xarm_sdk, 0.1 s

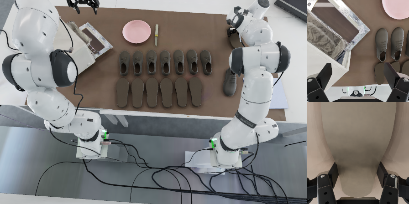R 736 -486 14, 20 5 -98, -25 97 0, 64. L 555 409 332, -8 -3 -100, 0 -100 3, 88. Camera -180 20 1085, 33 2 -94, 6 -100 0
right.set_servo_cartesian([736.2, -486.3, 14.1, -180.0, 12.1, -165.8])
right.set_gripper_position(615)
left.set_servo_cartesian([555.3, 409.4, 331.7, 178.1, 4.3, -0.4])
left.set_gripper_position(848)

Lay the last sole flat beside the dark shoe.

right.set_servo_cartesian([736.2, -486.1, 56.3, -180.1, 11.6, -165.8])
right.set_gripper_position(237)
left.set_gripper_position(850)
